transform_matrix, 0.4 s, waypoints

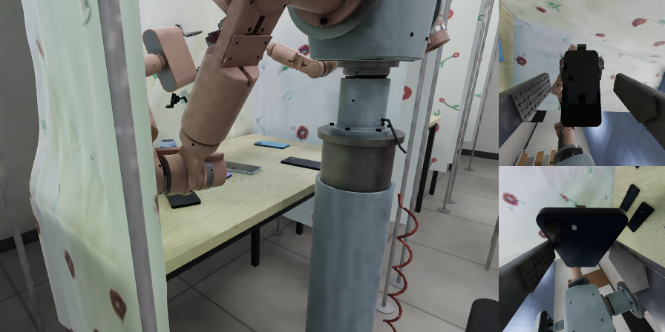R 485 -28 384, -26 94 -21, -19 -26 -95, 69. L 472 46 370, 22 -95 21, 19 26 95, 82. Camera -259 668 315, 63 -72 -30, -75 -66 0
right matrix: 0.947 -0.189 -0.260 0.485 0.207 -0.259 0.943 -0.028 -0.246 -0.947 -0.206 0.384; gripper: 0.069
left matrix: 0.956 0.188 0.224 0.472 0.172 0.256 -0.951 0.046 -0.236 0.948 0.212 0.370; gripper: 0.082

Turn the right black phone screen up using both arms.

right matrix: 0.947 -0.189 -0.260 0.485 0.207 -0.260 0.943 -0.028 -0.246 -0.947 -0.207 0.384; gripper: 0.028
left matrix: 0.960 0.188 0.209 0.457 0.158 0.252 -0.955 0.010 -0.232 0.949 0.213 0.380
